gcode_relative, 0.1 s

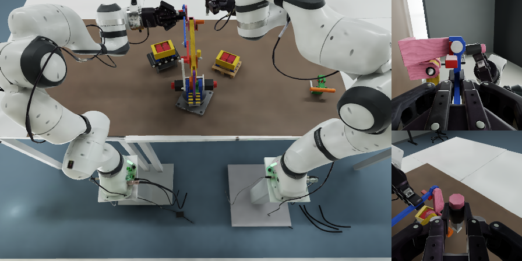R 537 -34 400, 64 68 -36, 71 -70 -7, 23. L 522 78 349, 4 -100 3, -7 3 100, 10. Camera -294 6 982, 42 2 -91, 1 -100 -2

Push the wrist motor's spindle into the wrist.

T1 G91 G1 X1.2 Y7.6 Z-0.9 A-0.4 B-0.7 C0.2 S0.0
T2 G91 G1 X0.0 Y0.0 Z0.0 A0.0 B0.0 C0.0 S0.0
